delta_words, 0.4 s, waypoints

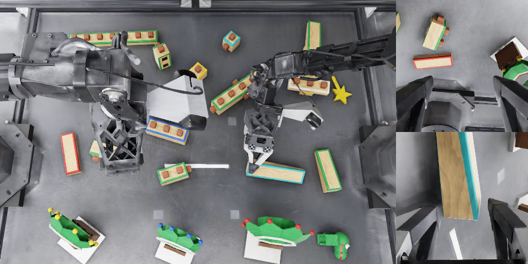R 124 776 159, -13 65 -75, -12 -76 -64, 40. L -124 557 152, -18 98 -8, 16 -5 -99, 56. Camera 806, 0 96 29, 100 0 0

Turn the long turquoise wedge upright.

R right 2 up 16 away 17 tipaway 0 open 6 L open 1
